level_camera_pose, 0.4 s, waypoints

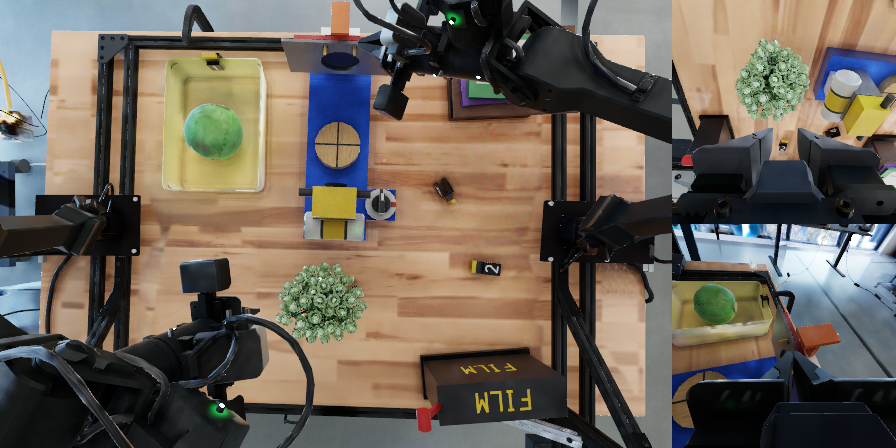R 36 521 277, -76 53 37, 32 -19 93, 0. L -114 464 -111, 38 92 7, -10 -3 99, 19. Camera 737, -2 100 3, 100 2 0
R509630319424553537532481593000 L471616222538592507490497599019

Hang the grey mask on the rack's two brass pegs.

L478605260541590512480496598018
